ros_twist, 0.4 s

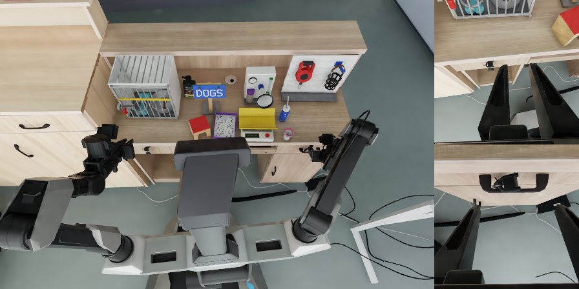R 322 -506 -3, 66 -7 -75, -10 -100 1, 68. L 315 266 265, 82 -18 -55, -19 -98 4, 19. Camera -109 -16 997, 46 -3 -89, -10 -100 -2

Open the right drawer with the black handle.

right_twist: {linear: {x: -0.002, y: 0.002, z: -0.007}, angular: {x: 0.00, y: 0.02, z: 0.00}}
right_gripper: {position: 0.068}
left_twist: {linear: {x: 0.000, y: 0.000, z: 0.000}, angular: {x: 0.00, y: 0.00, z: 0.00}}
left_gripper: {position: 0.020}
